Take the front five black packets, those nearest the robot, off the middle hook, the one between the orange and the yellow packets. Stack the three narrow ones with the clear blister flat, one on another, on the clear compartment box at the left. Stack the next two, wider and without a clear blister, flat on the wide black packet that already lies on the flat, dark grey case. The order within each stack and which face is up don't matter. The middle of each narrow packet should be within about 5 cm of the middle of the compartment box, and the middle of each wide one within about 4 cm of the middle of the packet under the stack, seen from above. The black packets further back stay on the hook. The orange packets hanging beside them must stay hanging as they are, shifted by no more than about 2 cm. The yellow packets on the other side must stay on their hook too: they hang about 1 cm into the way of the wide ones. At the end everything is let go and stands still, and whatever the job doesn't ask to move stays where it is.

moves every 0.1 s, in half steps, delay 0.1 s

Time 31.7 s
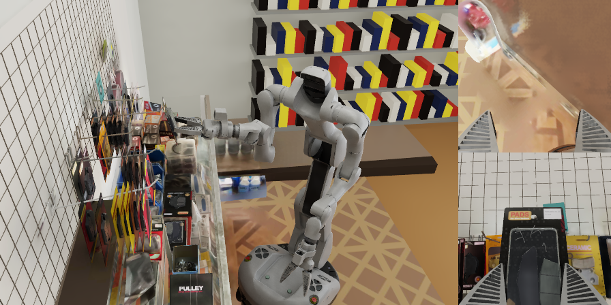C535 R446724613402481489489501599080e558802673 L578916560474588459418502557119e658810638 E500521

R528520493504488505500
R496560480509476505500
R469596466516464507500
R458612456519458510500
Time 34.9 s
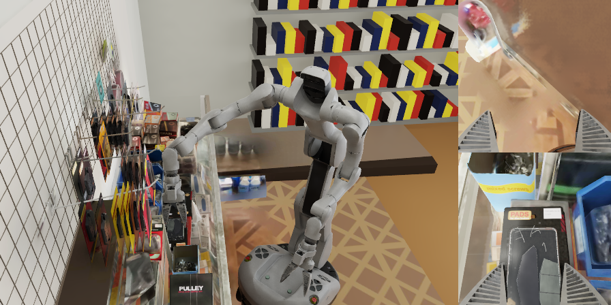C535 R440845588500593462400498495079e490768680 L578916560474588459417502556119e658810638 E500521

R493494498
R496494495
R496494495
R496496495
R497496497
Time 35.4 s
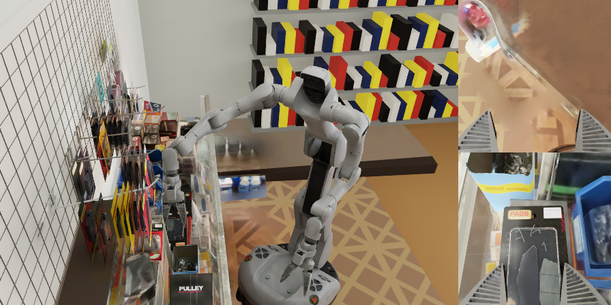C535 R439845588500592462400498495079e489767680 L578916560474588459417502556119e658810638 E500521

hold
hold
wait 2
R498500501500500500518
R498500501500500500518
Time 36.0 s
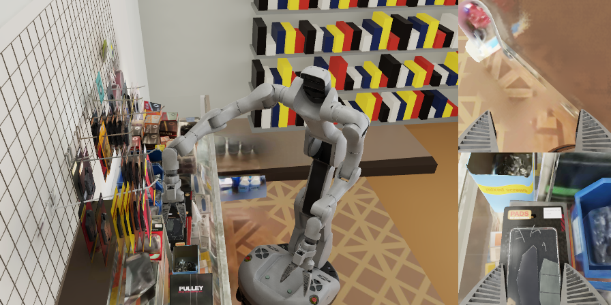C535 R439844588500592462400498494082e489767680 L578916560474588459417502556119e658810638 E500521

R500500500500500500512
hold
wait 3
R500478500
R500456500
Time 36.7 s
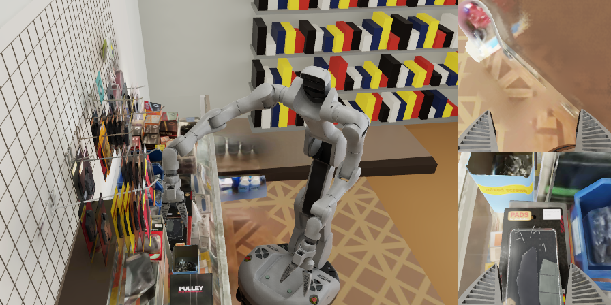C535 R439844588500592461400498494095e489767681 L578916560474588459417502556119e658810638 E500521

R478426495488506505500
R458408491478510511500
R442424493466512513500
R435446494460514515500
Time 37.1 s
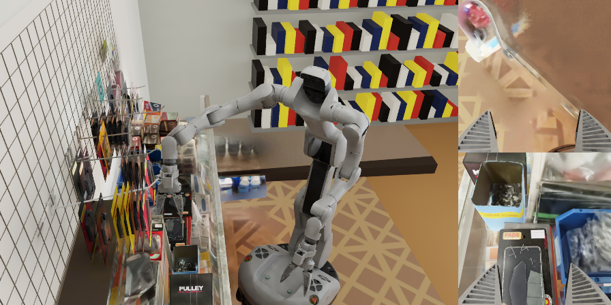C535 R433827584493586450400492499095e487766687 L578916560474588459417502556119e658810638 E500521

R433462498459514516500
R443466498460514515500
R452464501460516515500
R460462505462518516500
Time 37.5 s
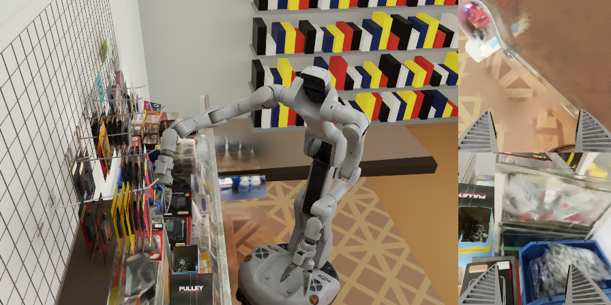C535 R418813581476565428403481515095e490775701 L578916560474588459417502556119e658810638 E500521

R473466512464522517500
R484464516466524518500
R499464521467526517500
R505462525469528516500
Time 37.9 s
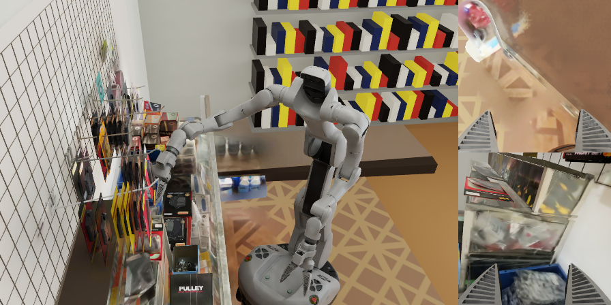C535 R409800583455538420411473538095e499786712 L578916560474588459417502556119e658810638 E500521

R514460530470530517500
R517456536471532519500
R522452539473534517500
R522450542473536517500
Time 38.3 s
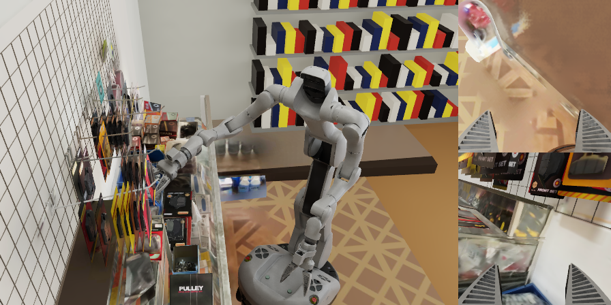C535 R410789588433513427427472562095e514798716 L578916560474588459417502556119e658810638 E500521

R522446542471536519500
R523446540471536519500
R520442543471536519500
R519442541470536517500
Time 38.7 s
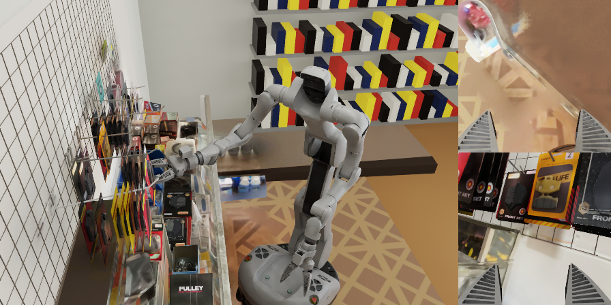C535 R413776596416489447450477584095e528806713 L578916560474588459417502556119e658810638 E500521

R515442543470536517500
R515436543471536519500
R513432541471536519500
R512430539471536519500
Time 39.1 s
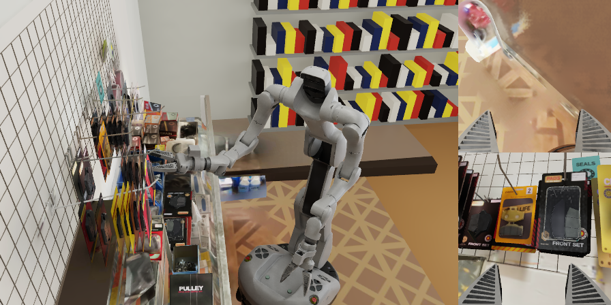C535 R416764605408469475477490597095e536808701 L578916560474588459417502556119e658810638 E500521

R495414528477528516500e525484396
R477400516483520511500e517476395
R473424505488510502500
R475446495
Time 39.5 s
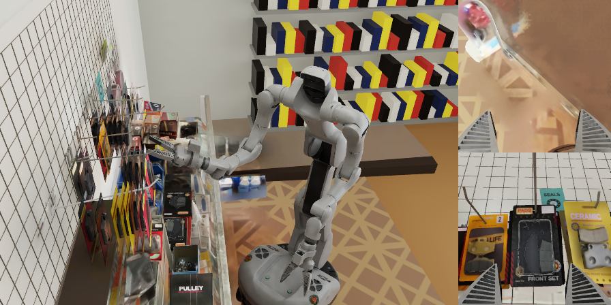C535 R414747610410458496495502600095e539806685 L578916560474588459417502556119e658810638 E500521

R483472498
R493490501e508496485
R496502501e514498491
R500504500
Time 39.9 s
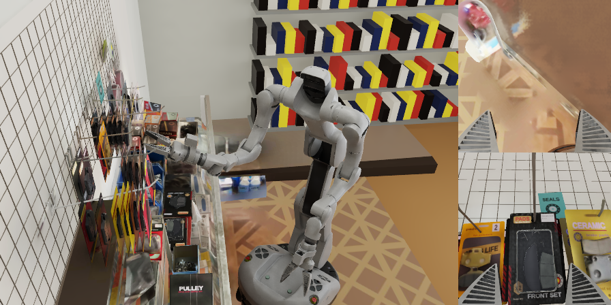C535 R411741609409458497496503600095e538804680 L578916560474588459417502556119e658810638 E500521

R500504500
R498504501
R498504501
hold
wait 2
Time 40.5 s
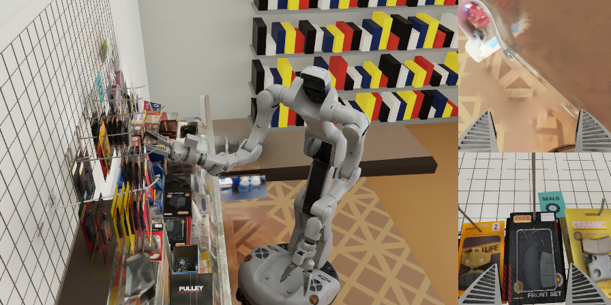C535 R411741609409458497496503600095e538804679 L578916560474588459417502556119e658810638 E500521

hold
R482492500503498500500
R466484500506498501500
R449476501506498501500
R439472499506496501500e467484483
R448476499e473484481
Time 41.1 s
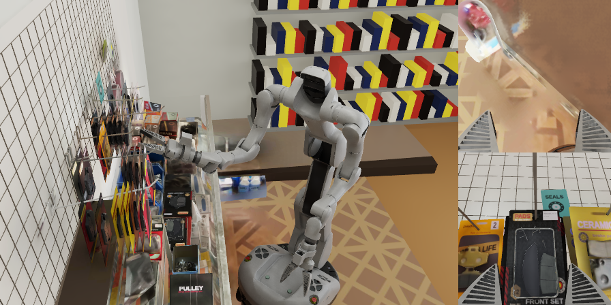C535 R404739610410458494494499600095e535803679 L578916560474588459417502556119e658810638 E500521

R463484497
R472488495
R473490496
R485492497498500501494
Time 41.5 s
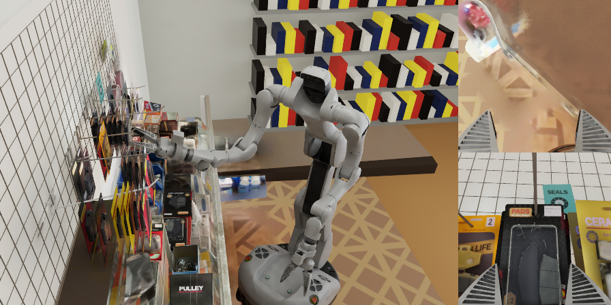C535 R397737609410458493493498600095e531801677 L578916560474588459417502556119e658810638 E500521

R494494499498500501494
R498494501498500501488
R498494501500500500488
R498494501499500498488
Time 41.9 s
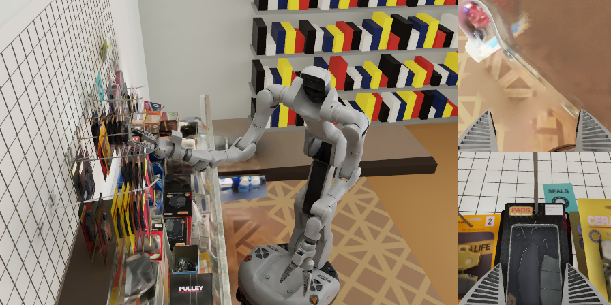C535 R395737609410457493493498600082e530800676 L578916560474588459417502556119e658810638 E500521

R500496500499500498488
R500496500498500501494
R500498500500500500494
R500498500500500500494
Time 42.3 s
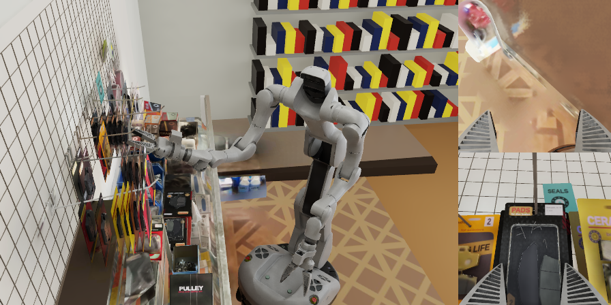C535 R395737609410457493494498600080e530800676 L578916560474588459417502556119e658810638 E500521

R500498500500500500504
hold
hold
R513498500497502500500
R526494499496504498500
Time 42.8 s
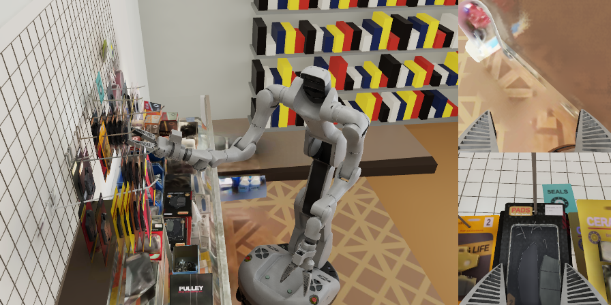C535 R395736609410457494494498600080e530800676 L578916560474588459417502556119e658810638 E500521

R548492499496502495500
R564494502496502493500
R575498505499500490500
R576498507501498486500
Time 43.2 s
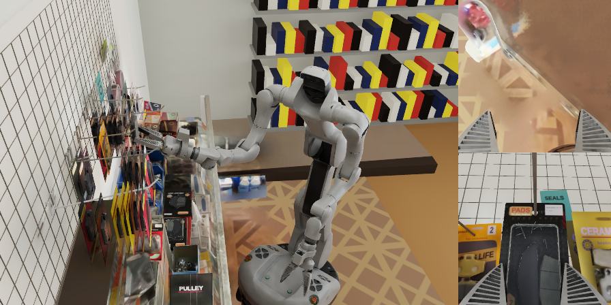C535 R405734609408461496495502600080e536801675 L578916560474588459417502556119e658810638 E500521

R576498510503496485500e569512502
R576498510503496485500e567508499
R576500513502496483500
R576498513502496483500
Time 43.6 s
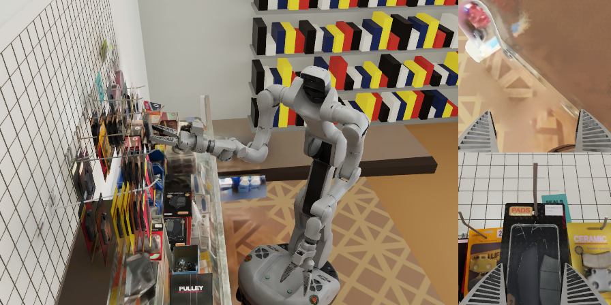C535 R421733610405470493492501600080e548803675 L578916560474588459417502556119e658810638 E500521

R567498512501498486500
R559498511503498487500
R547496513502500493500
R540496511502500496500
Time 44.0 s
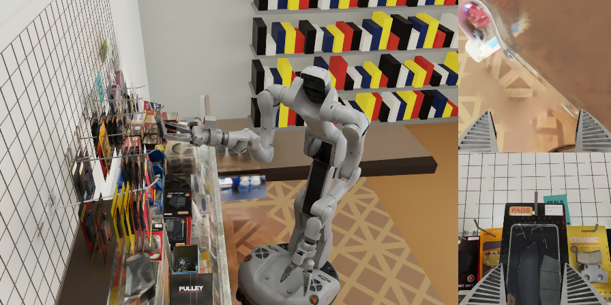C535 R434731611403479490489501599080e556803674 L578916560474588459417502556119e658810638 E500521

R529490510
R523482509e495498494
R523476509e491496489
R525470508
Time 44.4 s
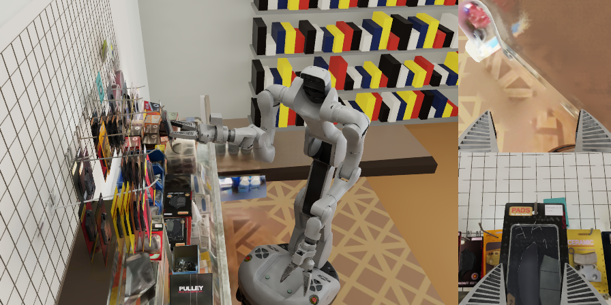C535 R440730612403480489489500599080e557803674 L578916560474588459417502556119e658810638 E500521

R526470509
R527468511
R539478509
R552488509
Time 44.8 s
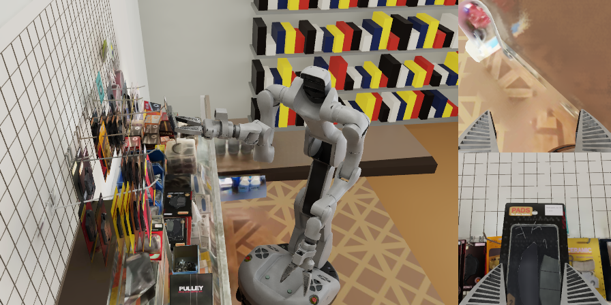C535 R446723612403480489489500599080e557802673 L578916560474588459417502556119e658810638 E500521

R526528494506488501500
R495566481513476503500
R467600467518466506500
R455616459522458508500
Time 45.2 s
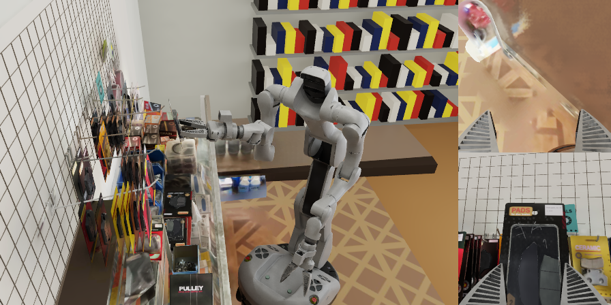C535 R449730609405479476477496597080e557806683 L578916560474588459417502556119e658810638 E500521

R453624456525456511500
R456626453525456511500
R459630454526456507500
R461626457528456503500
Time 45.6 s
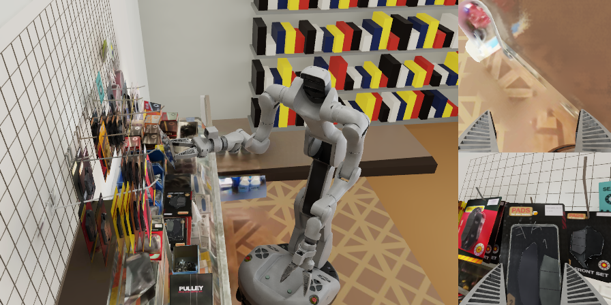C535 R439753600419480445449480584080e550811707 L578916560474588459417502556119e658810638 E500521

R469618463533460496500
R476610468535464492500
R483600473537470488500
R485592479540474485500
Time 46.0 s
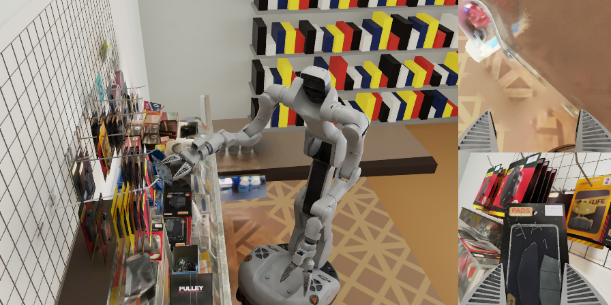C535 R434776593437498422427467560080e537808719 L578916560474588459417502556119e658810638 E500521

R489580483540476482500
R491572489541478481500
R494564492541482481500
R496558493541484481500
